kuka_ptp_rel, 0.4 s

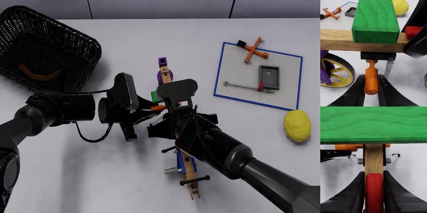R joints 48 108 -74 -24 39 48, 352 -20 123, 50 12 -86, 22 -97 0, 18. L joints -11 119 -64 90 -55 -42, 388 34 96, 22 -86 -46, -97 -24 0, 14. Camera 28 14 931, 40 0 -92, 1 -100 0

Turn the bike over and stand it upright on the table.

R: PTP_REL {A1 0.17, A2 0.18, A3 -0.42, A4 0.04, A5 0.26, A6 0.05}
R: GRIP(0.0)
L: PTP_REL {A1 -0.47, A2 -0.01, A3 -0.36, A4 -0.11, A5 0.29, A6 -0.47}
L: GRIP(0.0)
